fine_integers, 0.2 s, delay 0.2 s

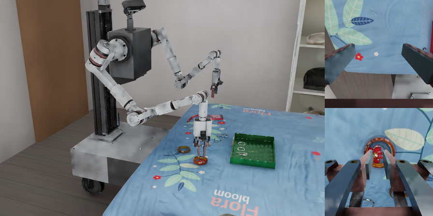R 645 -415 73, 1 0 -100, -91 -40 -1, 18. L 511 412 120, -5 2 -100, -1 -100 -2, 78. Base. Head -26 50. Camera 1028 -1927 888, -34 87 -34, 93 37 0
64527,-41522,7264,-26297,17144,-117,1836,51066,41190,11996,-31178,112,707,7820,0,0,0,-4615,8800

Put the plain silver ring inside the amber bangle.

64136,-41814,4618,-26394,17040,-72,1159,51066,41203,11994,-31178,111,691,7820,-8,-3,1,-4601,8787
